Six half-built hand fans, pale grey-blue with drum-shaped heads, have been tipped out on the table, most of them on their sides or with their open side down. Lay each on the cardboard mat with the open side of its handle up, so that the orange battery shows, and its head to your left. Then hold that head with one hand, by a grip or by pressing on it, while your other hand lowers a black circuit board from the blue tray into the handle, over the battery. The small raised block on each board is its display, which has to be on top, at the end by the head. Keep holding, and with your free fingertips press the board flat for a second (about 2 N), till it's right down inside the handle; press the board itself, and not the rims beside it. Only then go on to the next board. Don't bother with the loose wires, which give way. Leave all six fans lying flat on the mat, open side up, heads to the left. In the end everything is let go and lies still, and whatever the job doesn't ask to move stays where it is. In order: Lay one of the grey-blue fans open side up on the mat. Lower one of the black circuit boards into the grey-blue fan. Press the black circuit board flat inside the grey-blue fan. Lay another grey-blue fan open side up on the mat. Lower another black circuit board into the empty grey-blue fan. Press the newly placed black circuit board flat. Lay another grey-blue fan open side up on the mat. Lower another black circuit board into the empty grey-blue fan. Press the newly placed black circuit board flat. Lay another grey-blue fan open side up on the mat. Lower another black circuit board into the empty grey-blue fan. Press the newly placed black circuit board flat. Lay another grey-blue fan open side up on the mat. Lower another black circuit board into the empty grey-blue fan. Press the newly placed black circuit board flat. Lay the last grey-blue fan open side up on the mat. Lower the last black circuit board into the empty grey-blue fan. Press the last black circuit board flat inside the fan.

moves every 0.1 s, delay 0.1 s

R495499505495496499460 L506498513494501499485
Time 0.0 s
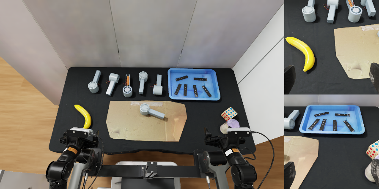C563 R583693307499554584600498503100 L434696305512562577599497487100

R491498510489491498460 L512496526487502498485
R490497511488490498466 L514493530487503497492
R488496512489490497485 L516492535488502495500
R488497513489491497495 L518494538488501494500
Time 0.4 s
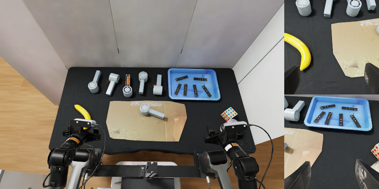C563 R581694310492563577599498512055 L437696311514572568599494486086

R487497514488490496500 L518496539487500493500
R485497515489489496500 L519497541489498492500
R483498515489489496500 L518499542490497492500
R482498516489489496500 L519500543490497492500
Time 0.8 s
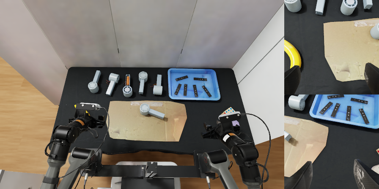C563 R578694313489572568598496520053 L441696321519580557598487486086

R487497511493492497500 L514499531493497493500
R486498512493493497500 L514499531494497493500
R486500514492492495500 L516501534494496492500
R482501517491490494500 L519502540493495491500
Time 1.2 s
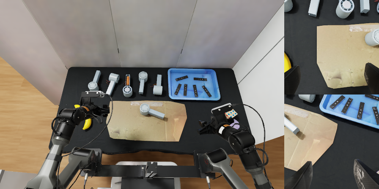C563 R572694317483580557594496533053 L447696333523585548597479491086

R487500513494493496500 L514501530496496493500
R484501514494491496500 L515501530496496493500
R479503517493489495500 L517502533495497493500
R475503519492488495500 L519502537495496492500
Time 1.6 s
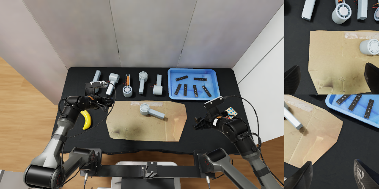C563 R567695322483586548591495542053 L451698344527587542596472497086

R469506521492487495500 L517502530497497494500
R465507523492486494500 L514502522498498495500
R468507522493487495500 L510501515499498496500
R467509522494487496500 L507500509499499497500
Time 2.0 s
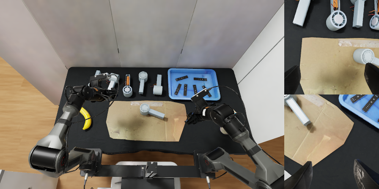C563 R560698327484592536584494553053 L455699352530587539594467500086

R465512522494487496500 L505499505
R463512521494486496500 L504498503
R462514521495486496500 L503498502
R462516520495486495500 L503499502
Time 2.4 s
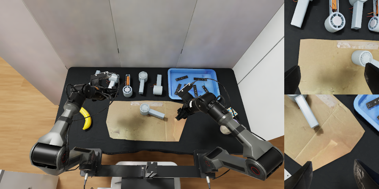C563 R548704334486596523574495567053 L456700354531587539594466501086

R461518520495486495500 L502500501
R473512515497490497500
R473513513497490497500
R470516513496490497500
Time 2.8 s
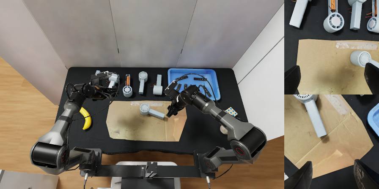C563 R539709339489598515565496575053 L457699354532586539594465501086

R465521514495488496500
R474516509497491497500
R475518507497490496500
R474519506497490495500
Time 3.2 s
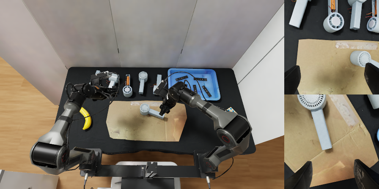C563 R529716343492599509556497583053 L457699354532586539594465501086

R473521507496489495500
R477519505496490495500
R487511504498494497500
R490509502498495497500
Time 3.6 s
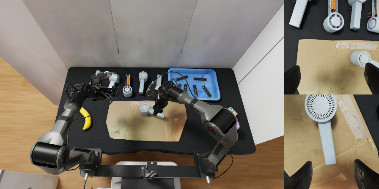C563 R522722345494600505548498587053 L457699354532586539594465501086

R491508501499495497500
R490509501499495497500
R491508501499495497500
R493507502499496497500
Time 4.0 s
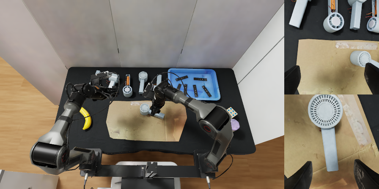C563 R519725345496600503545499589053 L457699354532586539594465501086

R494506502499496497500
R494506501499496497500
R494505501499496498500
R496504501500496498500
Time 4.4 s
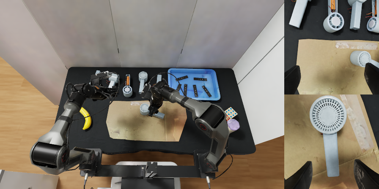C563 R516728346499600501542500591053 L457699354532586539594465501086

R497502501500497498500
hold
hold
hold
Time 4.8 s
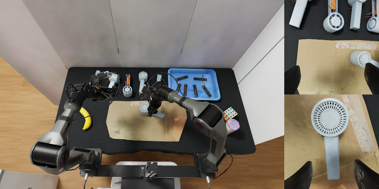C563 R515729346499600501540500592053 L457699354532586539594465501086

hold
hold
hold
hold
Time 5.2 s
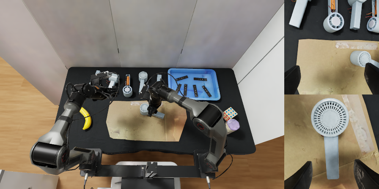C563 R515729346500600501539499592053 L457699354532586539594465501086

hold
hold
R500515500500499501500
R499530500501498501500
R499532500
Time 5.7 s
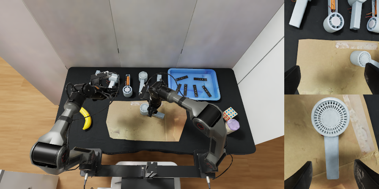C563 R515729346501600501539499592053 L457699354532586539594465501086

R499535501
R498534501
R499531502
R500527501
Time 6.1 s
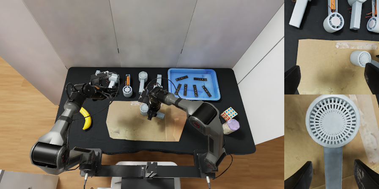C563 R515742345501600501537499593053 L457699354532586539594465501086

R500517501
R500510501
R500505502
R501503501
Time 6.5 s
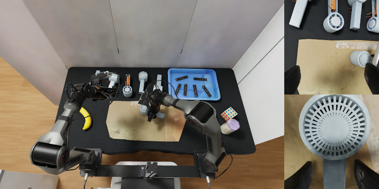C563 R515747345501600501537499593053 L457699354532586539594465501086

R501502501 L501500501
R501502501
R501502501501501501460 L507502501497497496500
R501502501500501501460 L512503502495496492500
R501501501500501500462 L521505504491493487500
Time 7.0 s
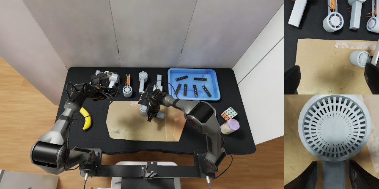C563 R515747345500600501537499593032 L458700354533586538593463503086

R501500500500501500475 L527506504488492484500
R500500500500500500475 L531507504486491483500
R500500500500500500475 L533507502485492482500
R500497500 L534506500484493482500
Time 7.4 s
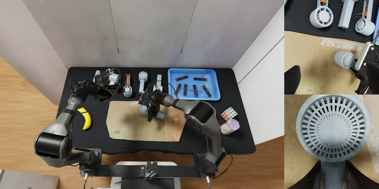C563 R515747345500600501537499593026 L466702357544584531584449517086

R500494500 L535505499483494482500
R501484500 L536504499482495482500
R502474501501501501490 L538504498482495482500
R510469507505503503490 L538503498482495482500
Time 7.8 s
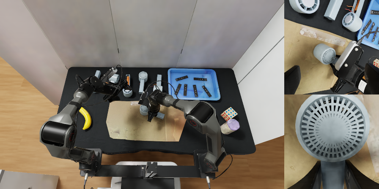C563 R515747345500600501537499593026 L475704358556580523573439532086

R516466515509505505490 L539502498482495482500
R527474521513507506490 L537501498482496483500
R534483525516507507490 L535500497483497484500
R530489523516506507490 L528499496486499487500
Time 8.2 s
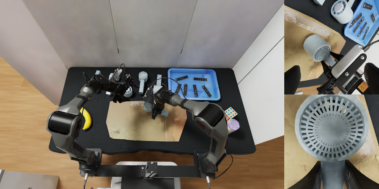C563 R522739348497600509541493591026 L488706359570570513556435551086

R530491523518503508490 L530499496486499487500
R531491523520501509490 L533500496485499486500
R524491520517500508490 L528499495487500489500
R521491518519497509490 L531499494486500488500
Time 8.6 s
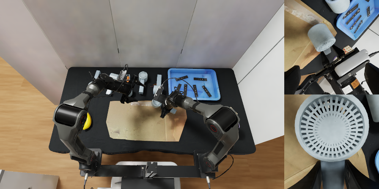C563 R534739353492596525545481587026 L498708360579561506545436563086

R520491517521494510490 L536499494484500487500
R516491515523490511490 L538500493484501487500
R512490513523488511490 L535501491485501487500
R502487511522486512490 L523498492490502491500
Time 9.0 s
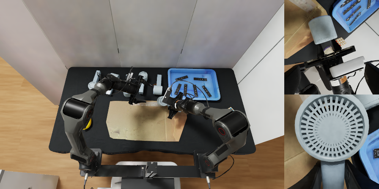C563 R541740356483590540544471585026 L507709360585553500537441572086

R495485510521485514490 L513496493494502494500
R488482508520484516490 L506495494498502497500
R483479507519484517490 L503495494499502498500
R480477506518485518490 L502495494499502498500
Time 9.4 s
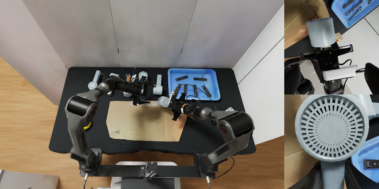C563 R542739357462576554533457584026 L513710359588548497532445577086

R479477506517486518490 L502496495499502498500
R479477506516487517490 L502496495499502498500
R481477506514489516490 L501496495
R484479506512491514490 L501497496
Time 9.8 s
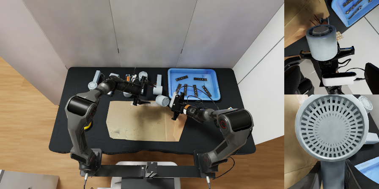C563 R537735358444560557531451581026 L513709359588547496532445577086

R488481505509493512490 L500498497
R491483505508495511490
R492484505507496510490
R493484505507497509490
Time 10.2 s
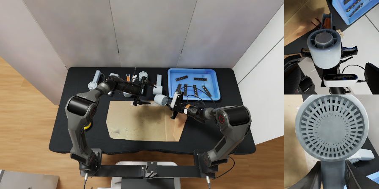C563 R532730359432546557530447579026 L513709358589546495533446577086

R493485505506497508490
R494486506506497508490
R495486506506497507490
R496487507505498506490
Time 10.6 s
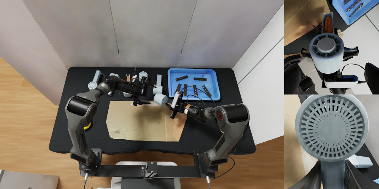C563 R531728360427539556532447578026 L513709358589546495533446577086

R497488506505499504490
R498490506504500503490
R498491506503500502490
R498491505503500502490
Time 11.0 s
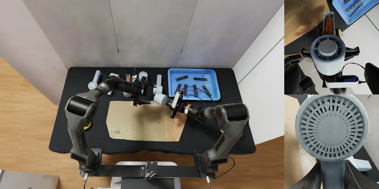C563 R530727360425536556532446578026 L513709358589546495533445577086

R499491506503500502490
R499492505503500502490
R499494503
R500496502
hold
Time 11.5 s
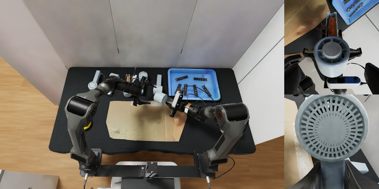C563 R530725361425534557533445577026 L513709357589546495533445577086

hold
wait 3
L514505498
L528510496501499501500
L526510497
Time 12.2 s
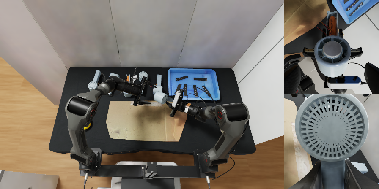C563 R530725361425533557533445576026 L515709357589545495533445577086

L525514500
L524516504
L522515505
L518513505
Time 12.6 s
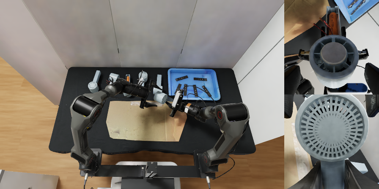C563 R530725361425533557533445576026 L523712355589546495533445577086

L510509505
L505507505
L502505505
L502505505
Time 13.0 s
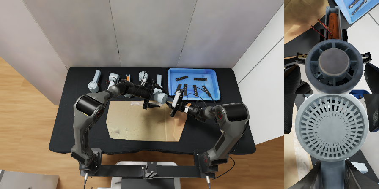C563 R530725361425533557533445576026 L526713355589546495533445577086

L502505505501499501460
L502505505501499501460
L501504504501499501460
L501503502500499501460
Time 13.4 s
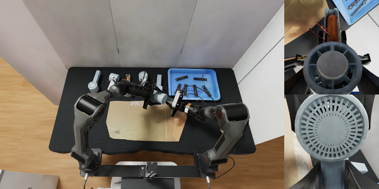C563 R530725361425534557533445576026 L526714355589546496533445577059

L500503502500499501460
L500503502500499501460
R499500499500500500527 L500503501
R499500499500500500527 L500503501
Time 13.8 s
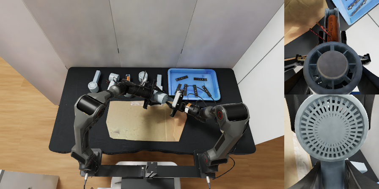C563 R531725362425533557533444576028 L527714356589546496533444576059

R499500500500500500522
R500503500 L500496498
R500503499 L500493496
R500503499 L500494496
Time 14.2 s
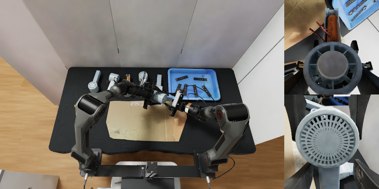C563 R530724362425532557534444576051 L526716357587548498532445577059

R500503499 L500494496
R502503498 L500494497
R504502497 L500495498
R514498491 L500496500
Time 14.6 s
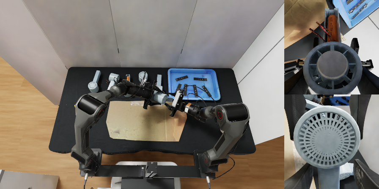C563 R530724362425532557534444576051 L527715356588547496533445577059

R523494484
R530492479497501499500 L498496502503501501490
R531492477496502500500 L497492503507501502490
R528497487493508501486 L493484506513502505490
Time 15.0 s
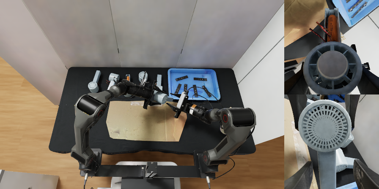C563 R536722359426533558534444575051 L527715356588547496533445577059

R524504497491514502487 L491478510519502507490
R522510507488519502493 L488476515523501509490
R523514513486522502500 L486475518525500510490
R523516514484522503500 L484477519525498511490
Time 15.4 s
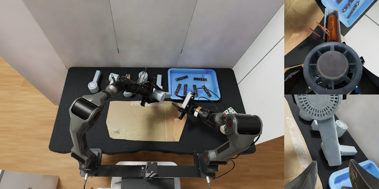C563 R544721358434536566546451574040 L523708357585553502540434564059

R522517512484521503500 L483478520525497511490
R521517512484521504500 L482479522525497512490
R520516512484520504500 L481481523525496512490
R519515514484520504500 L480481524525496512490
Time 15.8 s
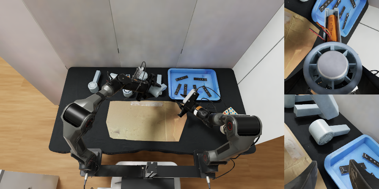C563 R551726362449546573564464568040 L518701361578561516549426546059

R518515514483520504500 L479481525525495512490
R517515514483519504500 L477482525525494512490
R516516513483519504500 L476482526525494512490
R514516513483519504500 L476483526525495511490
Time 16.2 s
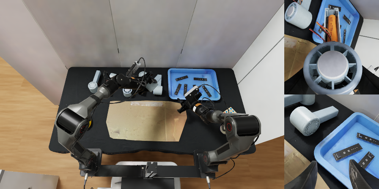C563 R556730367463557573579478557039 L511695366569565533558424528059

R513518512482519504500 L476483526526495511490
R512520512481519504500 L477482525526495511490
R512520512481519504500 L477481525527496512490
R511519512481520503500 L480480524527497512490
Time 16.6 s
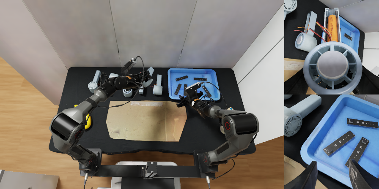C563 R560734371475568569590491542039 L503692372559563550567427512059

R511518512481520502500 L481480523528498511490
R510517512481519502500 L485481522528499511490
R510517512481519501500 L487480521528501511490
R510516512481519501500 L492480518527503510490
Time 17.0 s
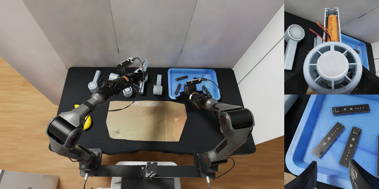C563 R563737377487579560597500522039 L496689377551557565577437496059

R511515511481519500500 L496480515528505510490
R512514511481518498500 L501483512527507510490
R512513511480518498500 L505484510527509511490
R512513509480517498500 L511487506526511511490
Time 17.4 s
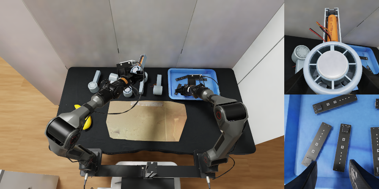C563 R566740383498589546600502502039 L494687380548548573584450478059

R511513507480516498500 L515490503526513510490
R510512503483511499500 L521496499524516509490
R509510499487508499500 L526502496521518509490
R507508496492504499500 L531509492518521508490
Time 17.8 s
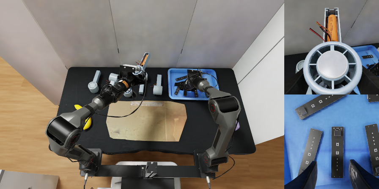C563 R567742387504595530599500486039 L496687380553538576585469457059

R506507496495502499500 L533513488516522507490
R506506496497501499500 L536517484513524506490
R506505497497501499500 L536520482511525505490
R506505497497501499500 L536523479509525504490
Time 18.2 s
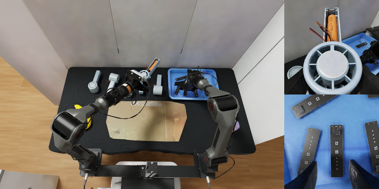C563 R568743386504596527599500484039 L504694377565535568575485436059

R505504497 L535525477507526504490
R503502498 L526517483505519501490
L524518482503519501490
L525521480502520501490
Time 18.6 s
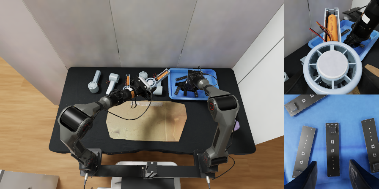C563 R569744386505597525599499483039 L513702370576537553559495419059

L522517483502517500490
L523519482501519501490
L524521482501521501490
L521516484501518500490
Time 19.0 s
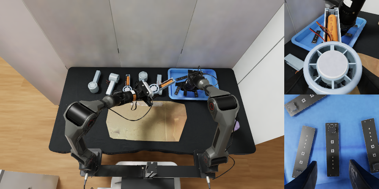C563 R569744386505597525599499484039 L517711365582541540544498410059

L519522483499519501490
L519526482499520502490
L516521485499517501490
L514526485498518502490
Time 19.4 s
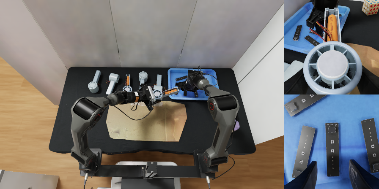C563 R569744386505597525599499484039 L522720361585547524527500404059

L514531487498520503490
L512525489498517502490
L509529490498517502490
L508530491498515502490
